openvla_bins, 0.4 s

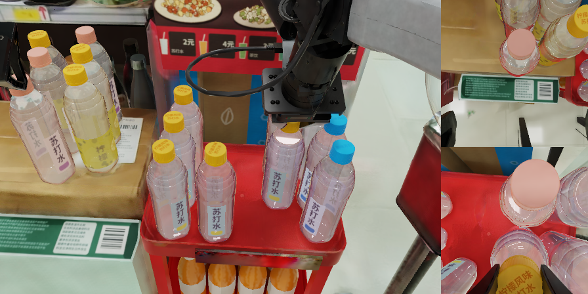R 105 -40 557, -1 39 92, 100 -1 2, 30. L -284 -77 429, -1 30 95, 100 -1 1, 98. Camera 551, 1 -72 -70

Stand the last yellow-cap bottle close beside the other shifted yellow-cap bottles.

96 116 118 133 128 130 46 128 128 128 128 128 128 255
